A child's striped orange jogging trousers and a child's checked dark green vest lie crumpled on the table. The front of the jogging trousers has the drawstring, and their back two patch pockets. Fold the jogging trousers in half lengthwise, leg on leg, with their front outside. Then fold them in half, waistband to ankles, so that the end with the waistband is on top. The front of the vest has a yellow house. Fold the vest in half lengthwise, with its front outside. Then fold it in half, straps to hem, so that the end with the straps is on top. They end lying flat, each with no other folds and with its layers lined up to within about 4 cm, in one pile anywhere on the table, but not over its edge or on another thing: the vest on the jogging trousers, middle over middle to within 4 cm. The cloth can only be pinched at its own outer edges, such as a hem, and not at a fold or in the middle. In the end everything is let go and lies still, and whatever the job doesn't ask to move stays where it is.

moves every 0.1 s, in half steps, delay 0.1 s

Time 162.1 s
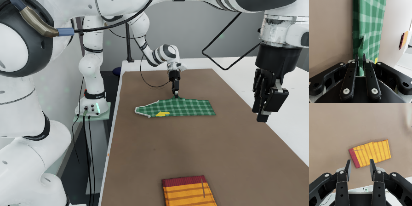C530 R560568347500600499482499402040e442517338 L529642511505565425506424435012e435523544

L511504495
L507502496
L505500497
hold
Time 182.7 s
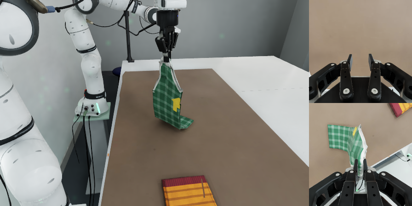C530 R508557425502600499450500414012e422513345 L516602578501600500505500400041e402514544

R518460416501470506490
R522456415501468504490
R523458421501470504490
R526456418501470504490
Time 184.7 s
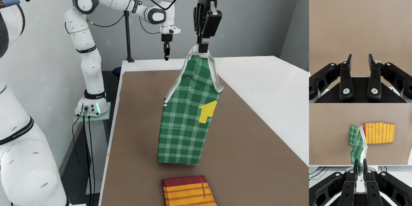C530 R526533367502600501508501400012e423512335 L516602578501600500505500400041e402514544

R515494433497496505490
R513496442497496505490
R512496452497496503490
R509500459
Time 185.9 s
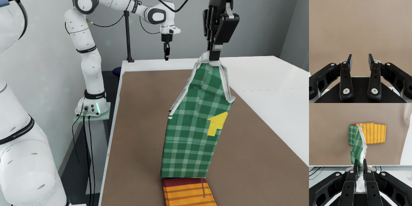C530 R529534353501600500508500400012e423513334 L516602578501600500505500400041e402514544

R505502485
R505502485
R505502487
R504502491
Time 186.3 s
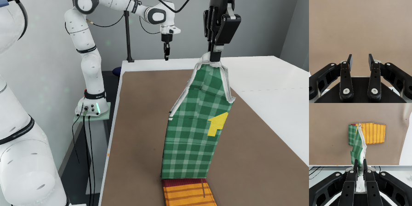C530 R529534351501600500509500400012e423513334 L516602578501600500505500400041e402514544

R503502497
hold
hold
hold
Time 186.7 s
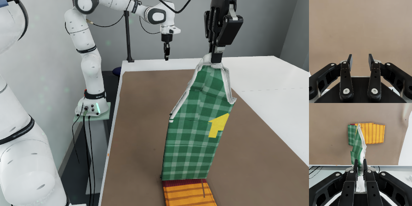C530 R529534350500600500510500401012e423513334 L516602578501600500505500400041e402514544

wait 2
R500496502
R500496502
R500496500
R500496502
R503500477
R507504451
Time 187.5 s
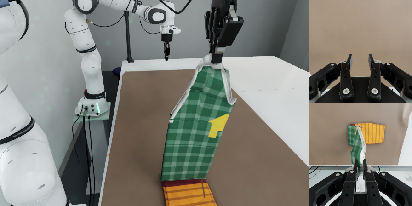C530 R529534350500600500510499401012e423513334 L516602578501600500505500400041e402514544

R511522430
R512538417
R509544430
R504558436
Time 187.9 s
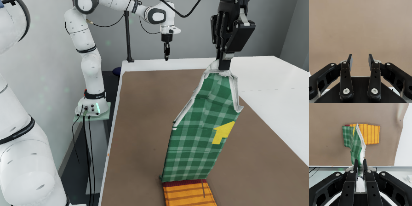C530 R532536341501600499510499400012e423513332 L516602578501600500505500400041e402514544

R500564438
R494558448
R491562445
R491566441
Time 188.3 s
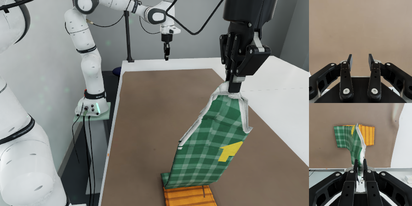C530 R534544331500600498509498400012e423513331 L516602578501600500505500400041e402514544

R490558449
R489562445
R491564443
R491558451
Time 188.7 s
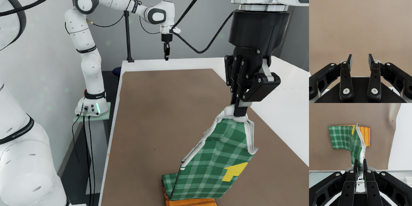C530 R535551324500600498509498400012e421513329 L516602578501600500505500400041e402514544

R491560445
R492560440
R492552446
R495554442
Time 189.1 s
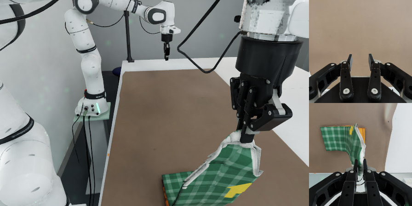C530 R536559313500600498510498400012e420513327 L516602578501600500505500400041e402514544

R496556437
R498552445
R500554438
R503558434
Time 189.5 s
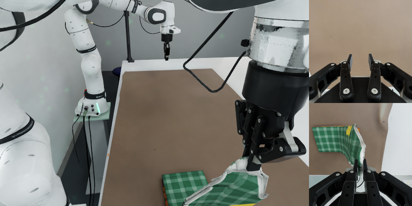C530 R536566304501600499510499401012e420513326 L516602578501600500505500400041e402514544

R505552441
R506552443
R507548451
R507544459
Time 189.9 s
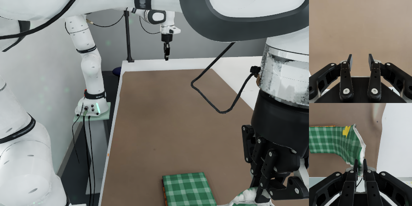C530 R537571295501600498510498401012e421513326 L516602578501600500505500400041e402514544

R507540468
R506534480506502501490
R505530487506502501490
R506526490508502500490
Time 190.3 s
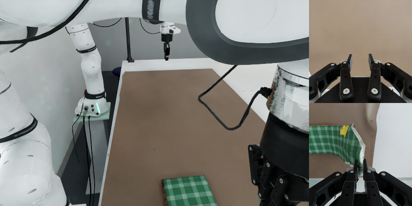C530 R538575287500600496511496401012e424513326 L516602578501600500505500400041e402514544

R506526492508502498490
R506524490508502498490
R506524490508502498490
R506524492508502498490
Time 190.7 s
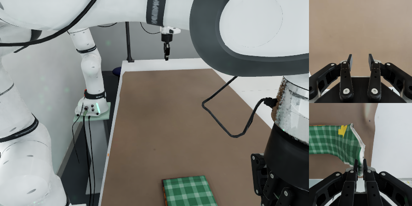C530 R538577285499600496511496401012e425514327 L516602578501600500505500400041e402514544

R507522496508504498490
R506518501508504498490
R505516505508502498490
R504514507508502498490
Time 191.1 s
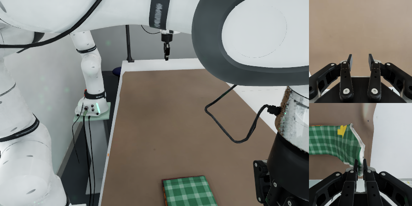C530 R538578283499600496510496401012e426514327 L516602578501600500505500400041e402514544

R504512507508502498490
R504512507508502498490
R503512505506502499490
R501510504
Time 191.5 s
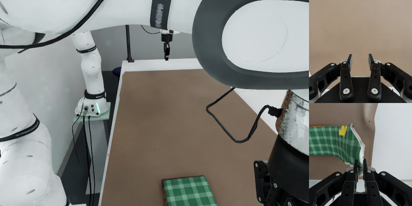C530 R539579283500600498510498401012e427514327 L516602578501600500505500400041e402514544

R501506504
R499502504
hold
hold
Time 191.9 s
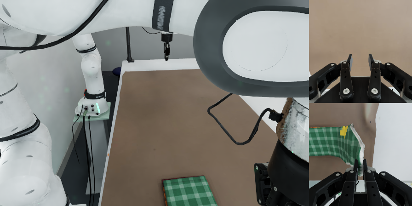C530 R539580283500600499509499400012e427514327 L516602578501600500505500400041e402514544

hold
R491496525494498499490
R484494547487496499490
R473490570481494496490
R464486586474496496490
R460484585476496493490
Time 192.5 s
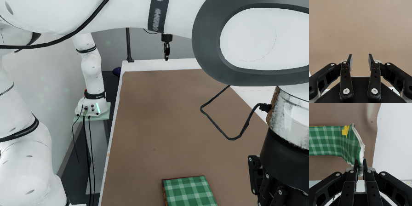C530 R539580288499600495512495401012e425513327 L516602578501600500505500400041e402514544

R456490586477496491490
R456498584475496491490
R459504579476496493490
R463514580473496492490
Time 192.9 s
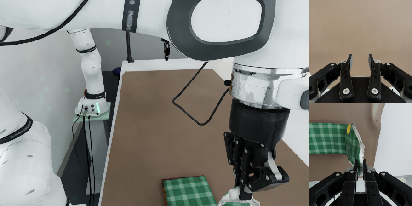C530 R534579303501598483515483403012e415513326 L516602578501600500505500400041e402514544

R467522579472498492490
R472526574471500490490
R473532572469500491490
R475536571469500489490
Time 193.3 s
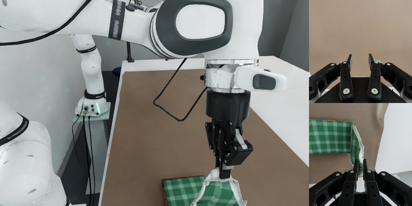C530 R530583316502596471517471406012e410513326 L516602578501600500505500400041e402514544

R478536565471500488490
R480538564471502488490
R482538564471502488490e495498515
R485536559471502488490
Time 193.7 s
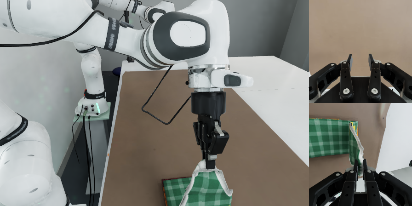C530 R527590328504591459517458411012e409513328 L516602578501600500505500400041e402514544

R491540559471500488490
R495544559469500489490
R500544555469500489490
R503548557469500489490
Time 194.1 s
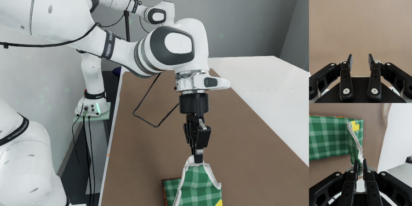C530 R524596337506586449516449416012e410513331 L516602578501600500505500400041e402514544

R503552557469502489490
R504548552471502488490
R503550551473502490490
R503552551477500489490
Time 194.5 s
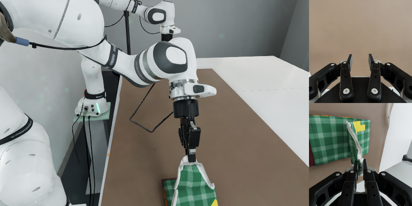C530 R522608348508579439515438423012e417512338 L516602578501600500505500400041e402514544

R502548547479500490490
R504552544479500490490
R506556544479500488490
R510554543481500488490
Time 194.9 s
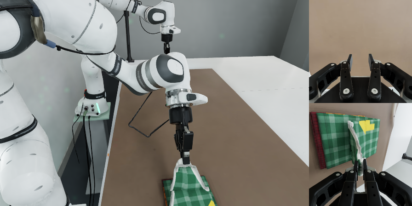C530 R520617355508575434515433427012e424513343 L516602578501600500505500400041e402514544

R514550542483500488490
R517542539485498487490
R522532534487498487490
R524524532489498486490
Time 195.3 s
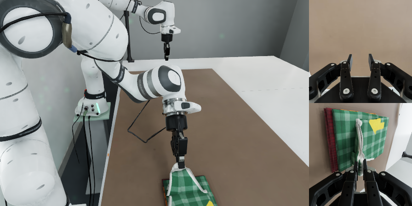C530 R518629361507570429515428432012e432515350 L516602578501600500505500400041e402514544

R522518526491498488490
R522512524491498488490
R523506519491496488490
R523502519491496488490
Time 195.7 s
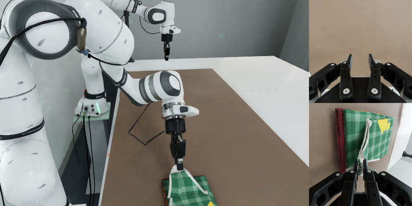C530 R518633364507568427514427433012e436516353 L516602578501600500505500400041e402514544

R523502519491496488490
R523500519493496485490
R523500519493498485490
R524496515493498485490
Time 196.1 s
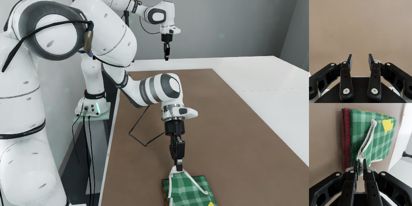C530 R518636365507567426515426435012e439518355 L516602578501600500505500400041e402514544

R524492513493496487490
R525488511493496487490
R523486509493496487490
R523486509495496487490
